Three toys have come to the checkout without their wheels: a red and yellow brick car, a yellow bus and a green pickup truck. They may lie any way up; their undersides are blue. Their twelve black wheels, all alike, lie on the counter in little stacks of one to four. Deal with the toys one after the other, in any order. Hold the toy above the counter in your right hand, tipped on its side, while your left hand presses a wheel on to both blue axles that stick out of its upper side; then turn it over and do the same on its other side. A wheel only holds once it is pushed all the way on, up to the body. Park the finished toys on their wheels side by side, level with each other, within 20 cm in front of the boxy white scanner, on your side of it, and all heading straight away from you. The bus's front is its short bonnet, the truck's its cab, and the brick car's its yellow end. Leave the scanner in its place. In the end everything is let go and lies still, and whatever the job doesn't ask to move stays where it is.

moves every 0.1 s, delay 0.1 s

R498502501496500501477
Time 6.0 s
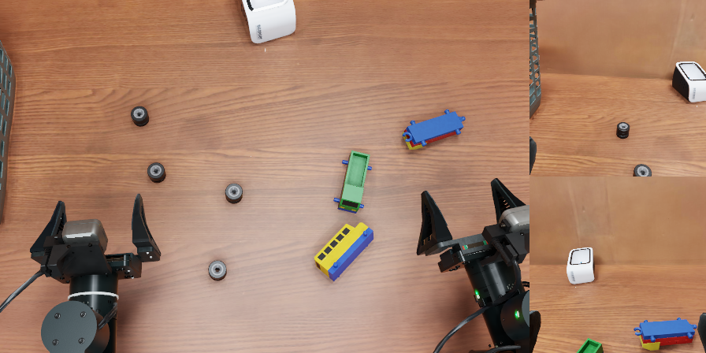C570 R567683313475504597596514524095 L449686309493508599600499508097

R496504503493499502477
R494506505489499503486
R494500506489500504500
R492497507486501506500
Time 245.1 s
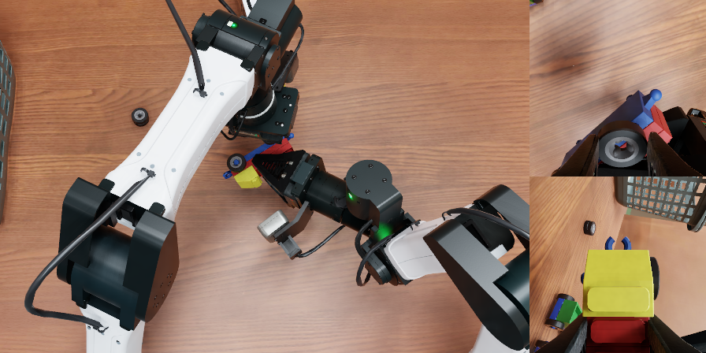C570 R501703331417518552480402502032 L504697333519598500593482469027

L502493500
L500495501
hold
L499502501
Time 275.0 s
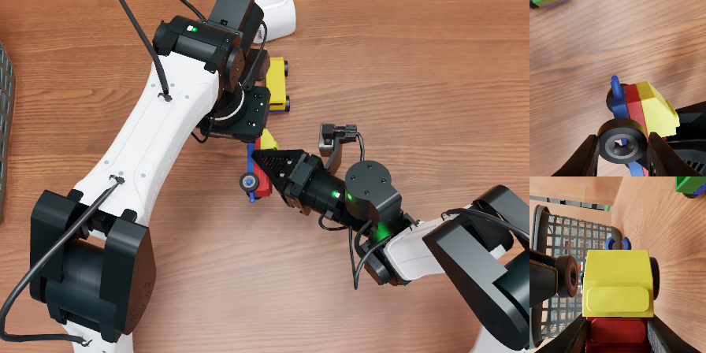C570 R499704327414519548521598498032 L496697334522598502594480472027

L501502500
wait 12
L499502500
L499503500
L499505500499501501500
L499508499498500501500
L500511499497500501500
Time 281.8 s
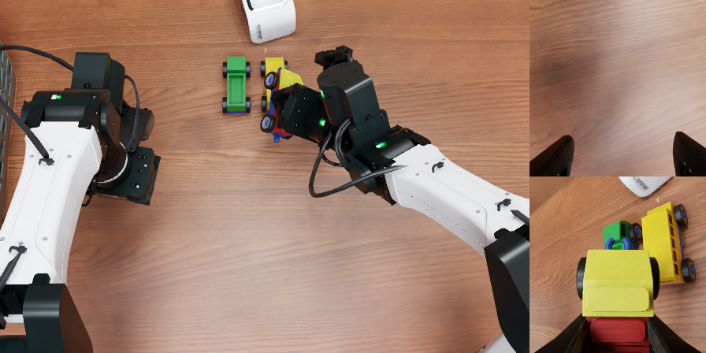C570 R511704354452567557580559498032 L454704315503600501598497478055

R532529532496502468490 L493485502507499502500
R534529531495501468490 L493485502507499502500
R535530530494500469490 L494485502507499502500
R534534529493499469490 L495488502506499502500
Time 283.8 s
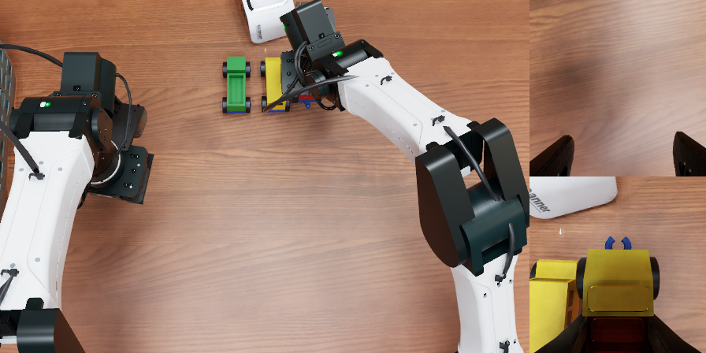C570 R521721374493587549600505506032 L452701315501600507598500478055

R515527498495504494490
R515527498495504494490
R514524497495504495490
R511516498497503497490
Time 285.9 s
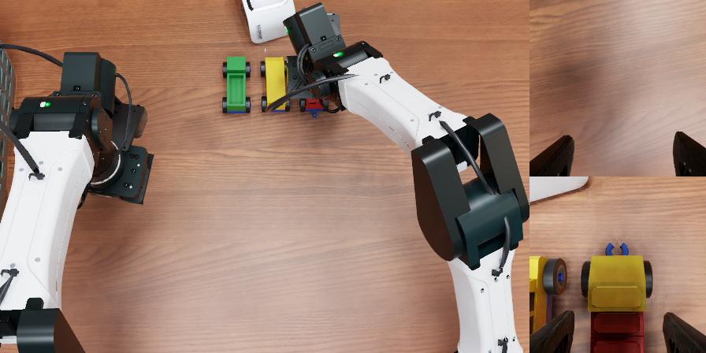C570 R526721374497587549600502502054 L452701315501600507598500478055

R516442481508500504500
R524461473504499501500
R530480468499499499500
R532488466498499498500
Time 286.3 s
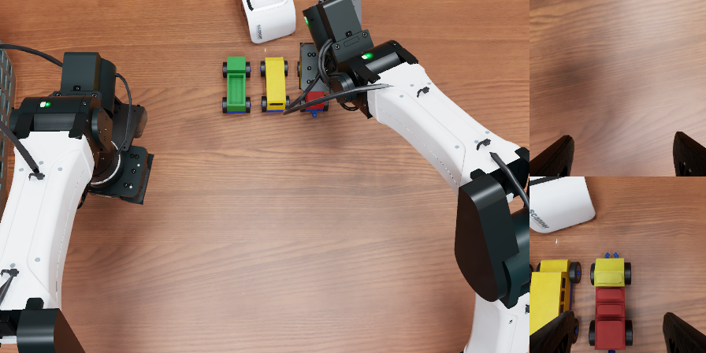C570 R531706367496584554600505501054 L452701315501600507598500478055

R530486465498498498500
R528483465498497499500
R528482466498497499500
R528484466498497499500
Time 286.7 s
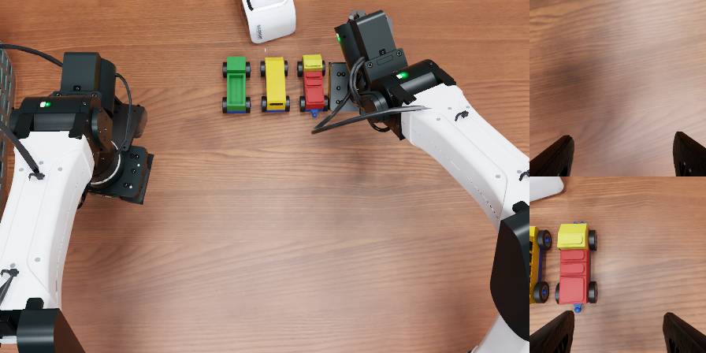C570 R540703358499586552600502499054 L452701315501600507598500478055

R525487467498496499500
R516491476499496500500
R513493479499496500500
R512495479498496500500
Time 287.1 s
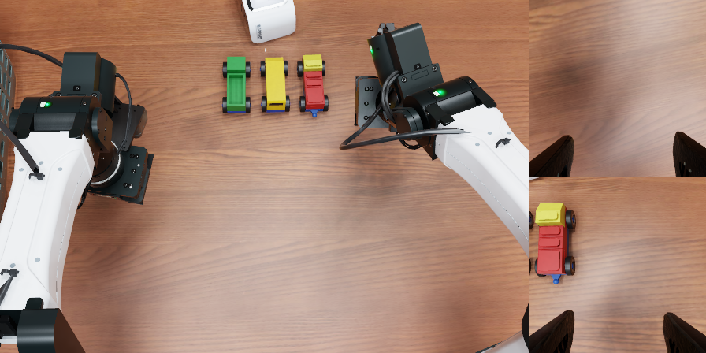C570 R548699351500586550600500500054 L452701315501600507598500478055

R513495478498497500500
R511493482500497501500
R509495484500497501500
R507497487499497501500
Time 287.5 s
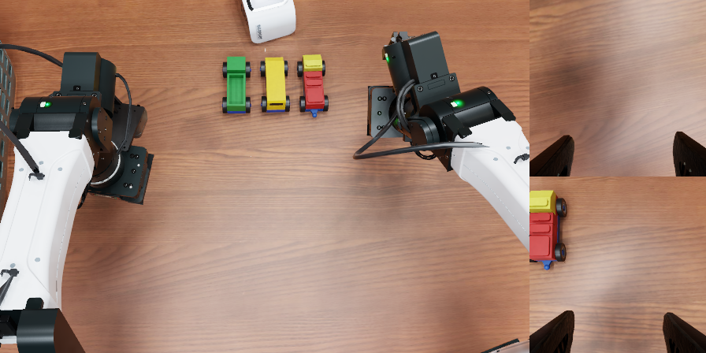C570 R552697346500587550600500500054 L452701315501600507598500478055

R505499487499497501500
R505498487499497501500
R506498486499497501500
R506497487499497501500
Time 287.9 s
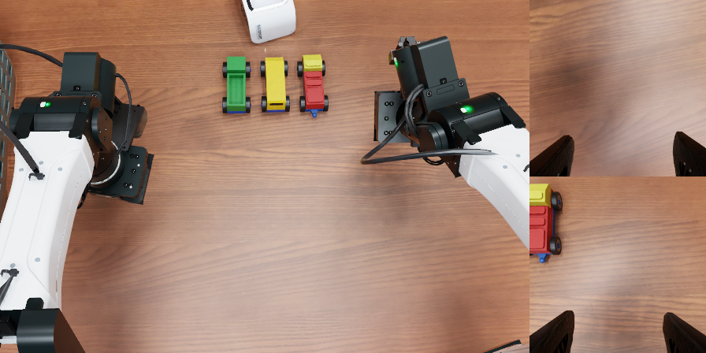C570 R554697344501587549600499500054 L452701315501600507598500478055

R505498488499497501500
R503499490499497501500
R501500491499497501500
R501500492500497501500
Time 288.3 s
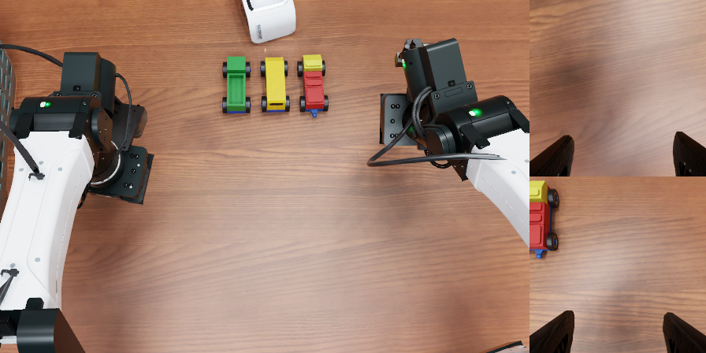C570 R555696343501588548600499500054 L452700315501600507598500478055

R500500492500497501500
R500499493
R500499494
R500499496
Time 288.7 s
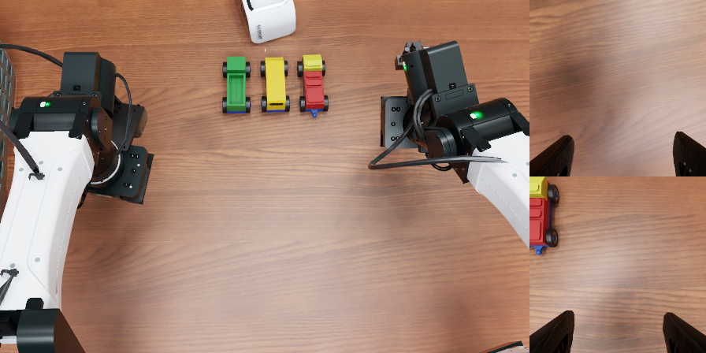C570 R556696341500588548600499501054 L452700315501600507598500478055

R500500497
hold
hold
hold
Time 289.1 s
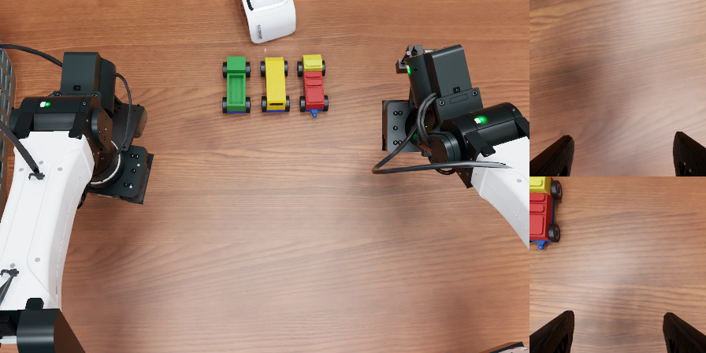C570 R556696340499588548600500503054 L452700315501600507598500478055

hold
hold
hold
hold
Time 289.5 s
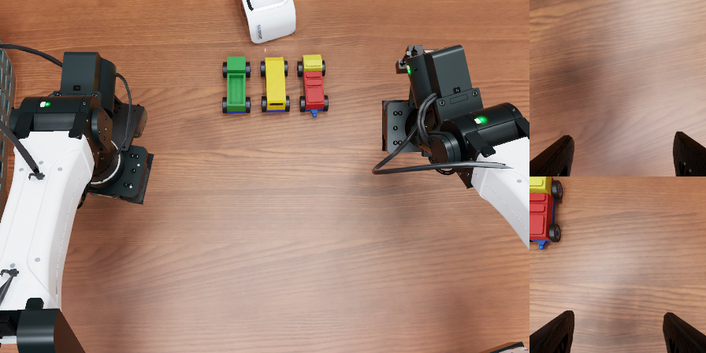C570 R556696340498588548600500503054 L452700315501600507598500478055

hold
hold
hold
hold
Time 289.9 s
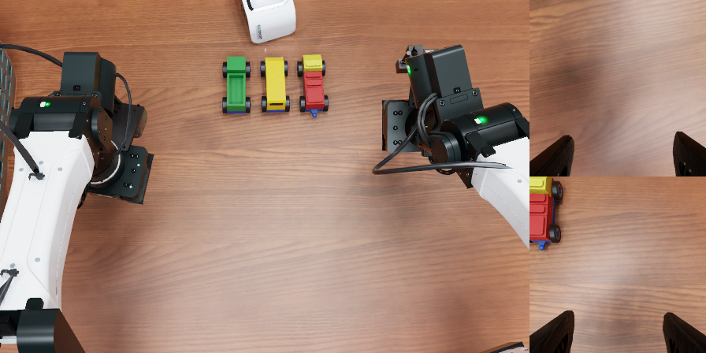C570 R556696340498588548600500503054 L452700315501600507598500478055

hold
hold
hold
hold
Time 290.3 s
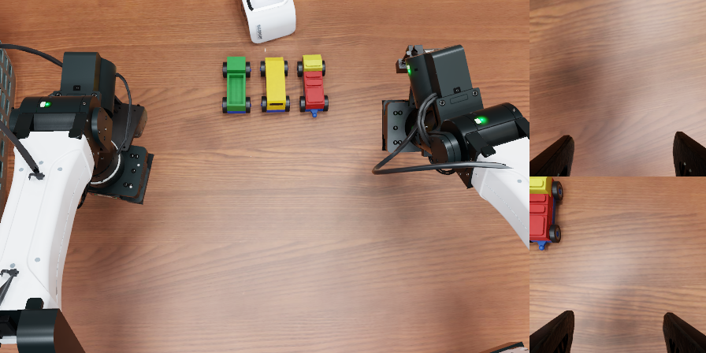C570 R556696340498588548600500503054 L452700315501600507598500478055

done
